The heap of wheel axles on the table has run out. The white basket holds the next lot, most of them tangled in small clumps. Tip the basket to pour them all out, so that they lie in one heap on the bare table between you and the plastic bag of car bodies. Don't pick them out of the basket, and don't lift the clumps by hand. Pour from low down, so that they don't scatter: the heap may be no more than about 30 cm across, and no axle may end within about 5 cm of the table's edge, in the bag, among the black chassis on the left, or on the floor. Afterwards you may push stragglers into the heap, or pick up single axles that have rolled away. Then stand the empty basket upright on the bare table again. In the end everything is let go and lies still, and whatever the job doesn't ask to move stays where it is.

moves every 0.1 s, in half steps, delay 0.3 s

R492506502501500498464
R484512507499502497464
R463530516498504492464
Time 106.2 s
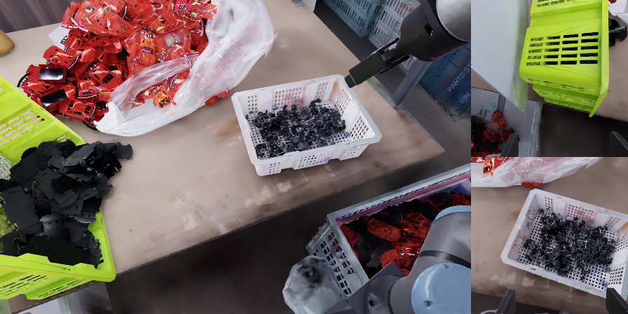C558 R557587352477589540584498554088 L402588251476589538583499555087

R443544525498508487490
R414568539496514479478
R391584547493518471492
R367604559491526458500
R350616565490532449500
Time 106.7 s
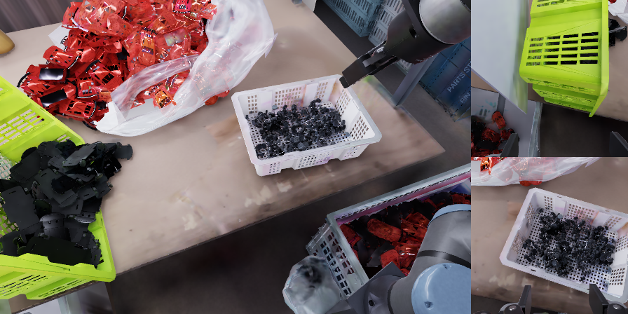C558 R554589354480590540585496553055 L402588251476589538583499555087

R339624568487536440500
R330630571488540436500
R328634571487540433500
R327636573488542431500
R331644573487540433500
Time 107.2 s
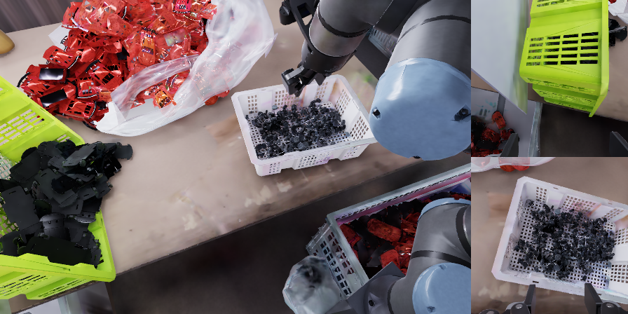C558 R534605362506593536589479541051 L402588251476589538583499555087

R335648575488538436500
R357660572488534443500
R378668567491530450500
R424662554493520464500
R467654543495514477500
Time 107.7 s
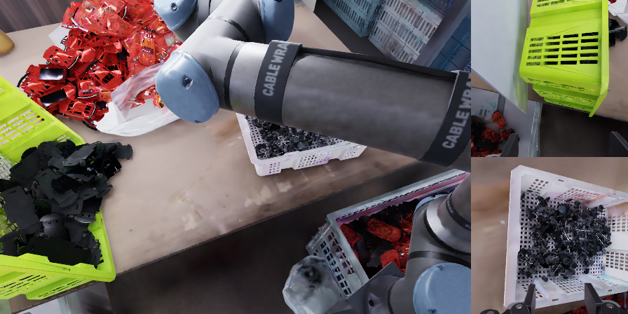C558 R509625374544587524584451525051 L402588251476589538583499555087

R494624531498508487500
R511596522499504493500
R511562513
R510538508
R507520504
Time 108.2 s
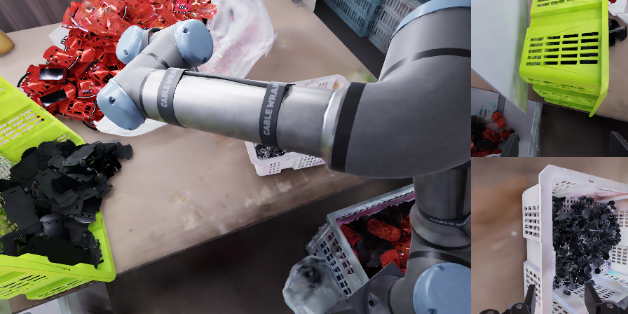C558 R498647381560578515576438519051 L402588251476589538583499555087

R503512502
R502506501
R502504501
hold
hold
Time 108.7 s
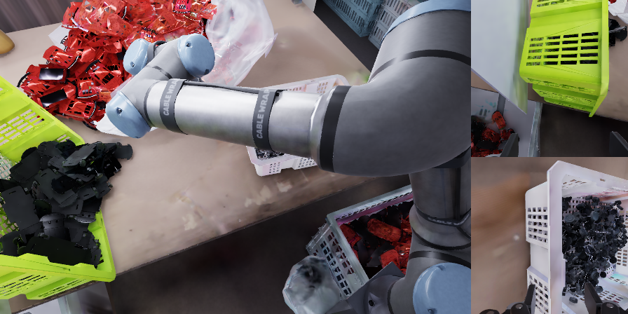C558 R499653382561577515575437519051 L402588251476589538583499555087

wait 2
R508508502
R517518503
R537542507
R554562509
R562570512
R564574513
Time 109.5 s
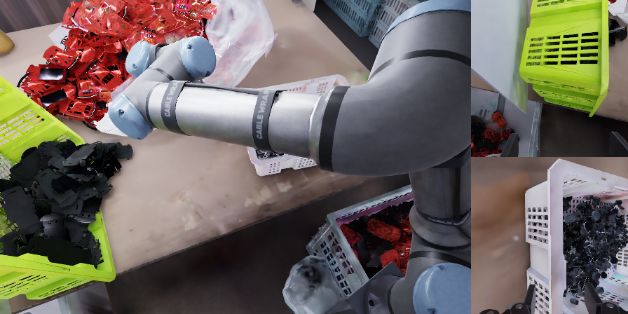C558 R500655383562577515575436518051 L402588251476589538583499555087

R555566512
R547556510
R532538509499500502460
R520522504499500502460
R511510504499500502460
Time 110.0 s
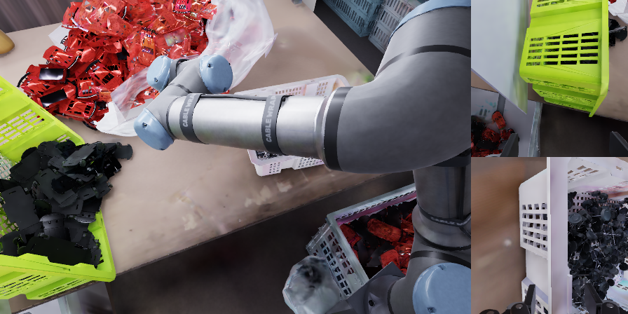C558 R509665384562577515575436518051 L402588251476589538583499555087

R506504501
R502500501501500503461
R500498500502500501476
R500498500502500501476
R500498500500500500476
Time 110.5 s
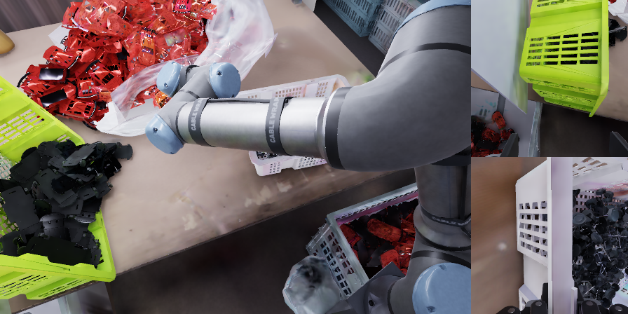C558 R512669385561578514575437519024 L402588251476589538583499555087

hold
hold
hold
hold
hold
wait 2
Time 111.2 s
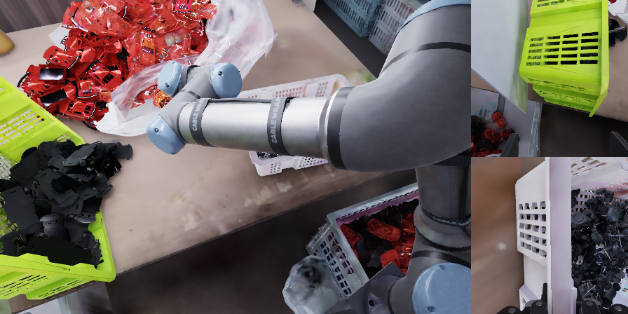C558 R512669385561578515576437518024 L402588251476589538583499555087

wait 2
R498494499499500502490
R497486498500500504490
R490464492498498512490
R486440488497498519490
R472412473493496528490
R460390457491492536490
R435368432487488543490
R413354409487484548490
R393348384484478550490
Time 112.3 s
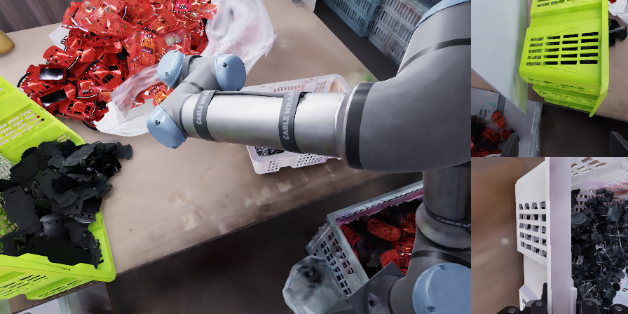C558 R510663384555582514580443520024 L402588251476589538583499555087

R381346368483476552490
R372352356481472551490
R364354349480470553490
R358360344478468552490
R355364342475466553490
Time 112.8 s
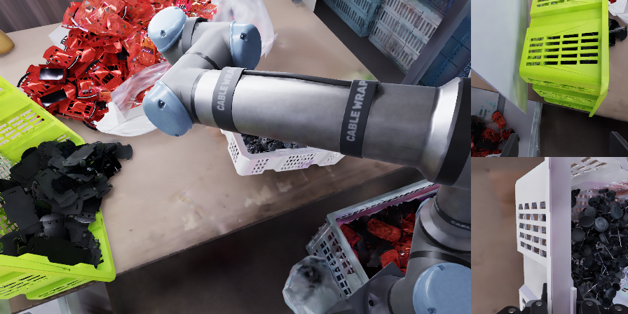C558 R497642370533594511589465531024 L402588251476589538583499555087

R354368346473464553490
R355372349470462554490
R364378365467462555490
R373384382465462556490
R397398413461464554490
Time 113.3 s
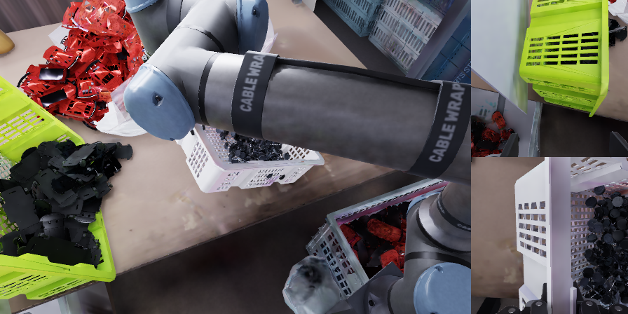C558 R476622347506600502587494548024 L402588251476589538583499555087

R415408439458466555490
R453424481457472554490
R484440516457476554490
R527454554456484551490
R560462581457490549490
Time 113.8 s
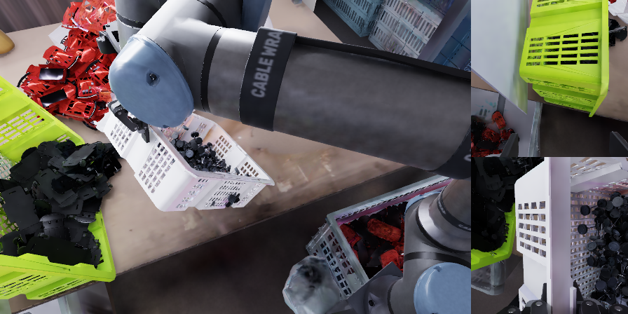C558 R459606331479596481574528561024 L402588251476589538583499555087

R585470598459496546490
R600472608460498544480
R606478609462500540481
R610484611463500539481
R611490609464500537481
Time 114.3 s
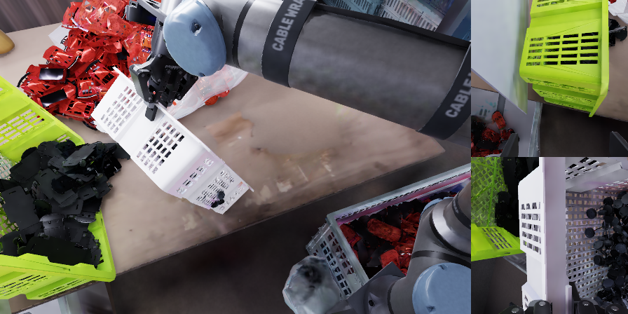C558 R463599339459581458558558557019 L402588251476589538583499555087

R610494611465502538490
R610496611465502538490
R608498610465502538490
R608504610465502538490
R608508610465502538490
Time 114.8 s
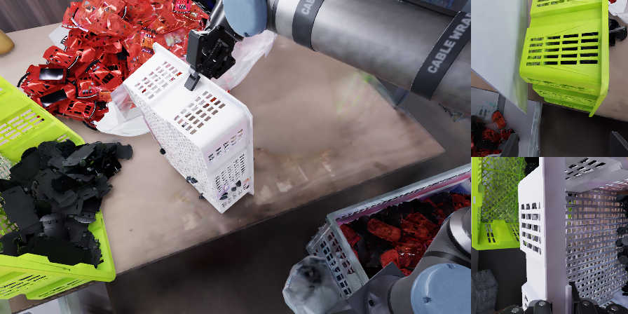C558 R479597355445562444544578544019 L402588251476589538583499555087

R606512609465502538490
R605514608464502537490
R593512597466502536490
R581508586468502533490
R556492561473504528490
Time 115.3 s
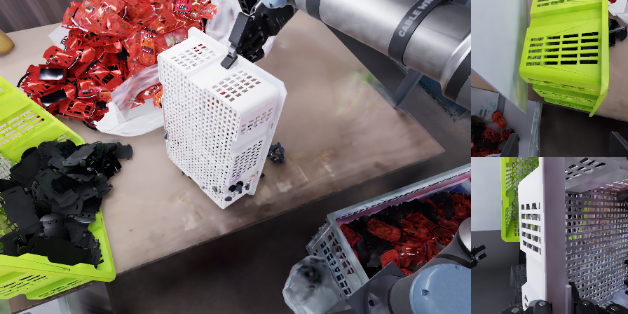C558 R496598371436540434528592528019 L402588251476589538583499555087

R534478537478504522490
R514464517484502516490
R499454502490502510490
R487438490495502504490
R481426485500500500490
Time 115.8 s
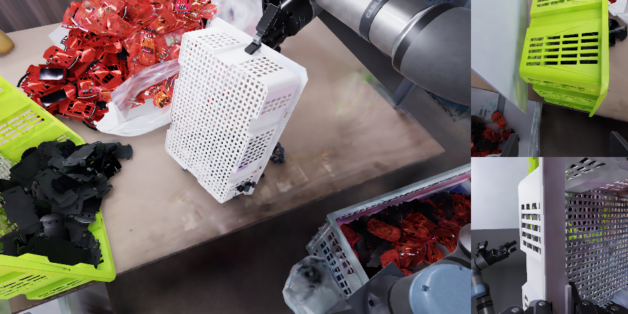C558 R507598382431519430513598513019 L402588251476589538583499555087

R468410471507500492490
R458394461513500489490
R451396452516500484490
R448402449519500483490
R454422454515500485490
